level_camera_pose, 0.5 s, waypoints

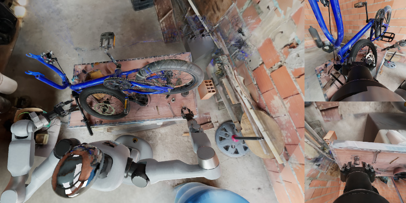R 277 1233 287, -11 68 72, -99 1 -16, 51. L -537 934 262, 65 42 63, 70 0 -72, 49. Camera 1269, -1 96 28, 100 1 0
R569808322489568572401501484051 L366734315565542563570500428049

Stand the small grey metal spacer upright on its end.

R570801314488568573401500484070 L366734315565542563570500428050
